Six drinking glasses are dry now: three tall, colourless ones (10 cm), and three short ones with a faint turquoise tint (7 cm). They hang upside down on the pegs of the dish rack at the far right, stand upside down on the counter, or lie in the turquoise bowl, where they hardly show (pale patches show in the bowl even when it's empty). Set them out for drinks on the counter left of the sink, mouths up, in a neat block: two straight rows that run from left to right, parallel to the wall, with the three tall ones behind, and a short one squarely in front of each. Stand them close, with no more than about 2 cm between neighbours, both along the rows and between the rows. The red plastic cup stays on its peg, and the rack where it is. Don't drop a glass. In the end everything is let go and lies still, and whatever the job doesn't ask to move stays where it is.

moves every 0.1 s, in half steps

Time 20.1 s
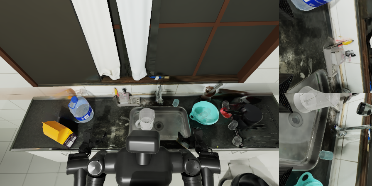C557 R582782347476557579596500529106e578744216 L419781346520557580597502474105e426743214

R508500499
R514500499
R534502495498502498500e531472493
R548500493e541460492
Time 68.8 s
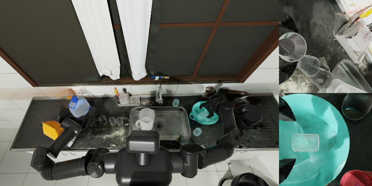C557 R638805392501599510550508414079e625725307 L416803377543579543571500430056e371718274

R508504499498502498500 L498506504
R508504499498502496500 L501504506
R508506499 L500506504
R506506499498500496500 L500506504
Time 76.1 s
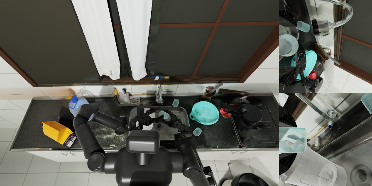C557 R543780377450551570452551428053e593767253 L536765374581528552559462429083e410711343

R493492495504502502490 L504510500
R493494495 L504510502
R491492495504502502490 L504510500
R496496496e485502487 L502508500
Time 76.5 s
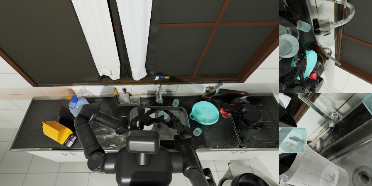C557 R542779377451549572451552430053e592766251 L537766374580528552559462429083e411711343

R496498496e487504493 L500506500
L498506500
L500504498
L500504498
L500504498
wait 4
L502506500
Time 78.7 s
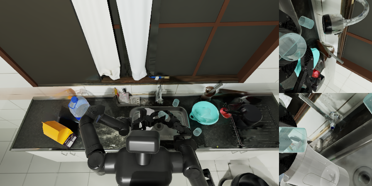C557 R542778377450548572451552431053e590767250 L543774374583526550556459428053e416719344

R502498496500498502528 L498496502
R511492485498500500525e490496483 L490492501
R520486476498502498512e491492473 L486482497
R531480467 L472480497498500500490
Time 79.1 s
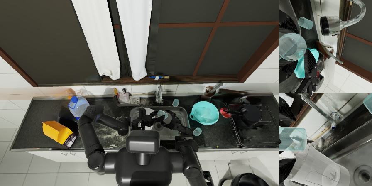C557 R544776373449548572451552430079e590765246 L540772374583526550556458429053e414717343

R536480458500498496500 L461480494496502502490
R545492463497494488500 L445486497494502505490
R547502471496492482500 L437488496493504507490
R546512481498490476500 L429492497491502509490
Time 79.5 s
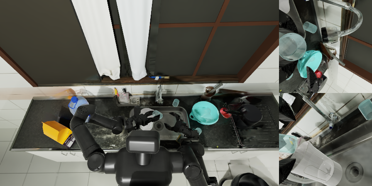C557 R551774366450553568459555427080e593760240 L529770374582532547557457430053e403710338

R547520485497488472500 L427490497493502509490e431464450
R549526487495486470500e530482503 L427492497493504507490e432468444
R549528487495486470500e528482503 L428492499491504507490
R549524491497486472500 L430492499493502509490
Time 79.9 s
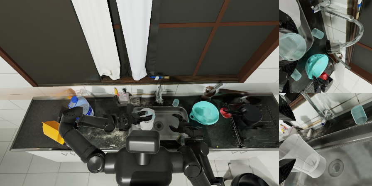C557 R559778363454564562479560423080e599756241 L515769373581540542557456431053e391703328

R549526489497486470500 L430492499495502509490
R551526489497486470500 L429496495495502509490
R549526487495486472500 L427496497495500509490
R551526487495486470500 L427498495495500509490
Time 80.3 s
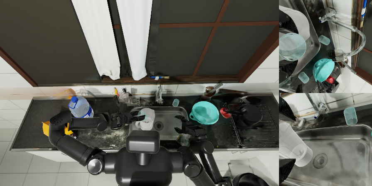C557 R566781361461572557497561421080e606751241 L502769372579546539559457432053e382698317

R551524487495486470500 L429500495497500508490
R549524487495486470500 L429502493499500508490
R551524489497486470500 L431504493499500508490
R549524489497486470500 L431508491501498508490
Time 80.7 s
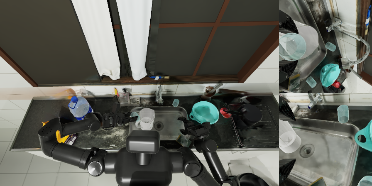C557 R575786359470580552518558421080e611745242 L488771370576552538561459433053e375699303

R549526487495486470500 L433510490505496510490e474538420
R547524487495486472500 L436518484507494511490
R549524487497486472500e514480501 L440520482509494511490
R551524487497488470500 L448530477511490513490
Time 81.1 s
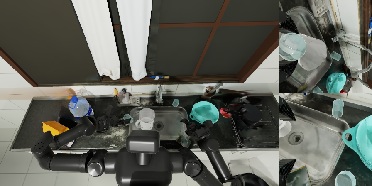C557 R585791356484586547540550423080e616740242 L472776367569557545568470433053e371709285

R549524487495488470500 L453538474512488517490
R547522487495486472500 L459544468508488521490
R549522487497486470500 L459546468506490523490
R549522487497486470500 L457542470501494526490
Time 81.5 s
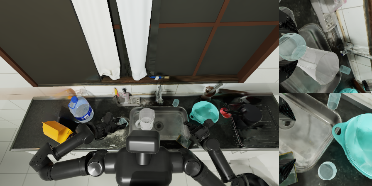C557 R594795354498589545557538427080e618735243 L462785362555565553577486438053e371716273

R545522486495486472500 L451540475495494531490
R547522487495488472500 L454536482493498529490
R547522487497488470500 L460538484490502525490
R547522487497486470500 L471548491494502517490
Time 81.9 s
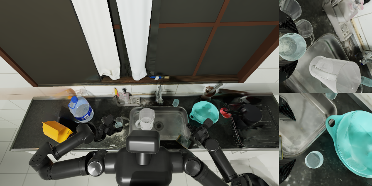C557 R603799351512589544571523433080e620732243 L453793359540576550579498439053e371715274

R543524486495486472500 L482558496495500511490
R527516491496494484500 L491542493494500505490
R521512492497494488500 L497538492
R525512493496492484500 L502540498
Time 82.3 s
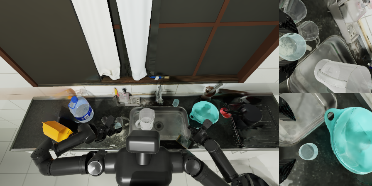C557 R609801349521588543577512438080e621730243 L451801359538578549579500439053e371713279

R527512493496494484500 L501546492
R520510494499496488500 L499534492
R516510494499496490500 L499528494
R514510495497496492500 L500524496
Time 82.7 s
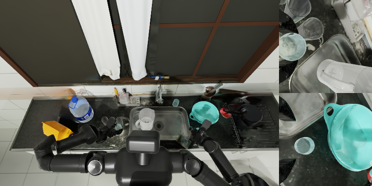C557 R612803349526586543580505440080e621729243 L451807359538579549579500439053e371711284

R512508495497498494500 L499520494
R512506497499498494500 L499516494
R510506497 L500514496
R508506497500498496500 L500514498
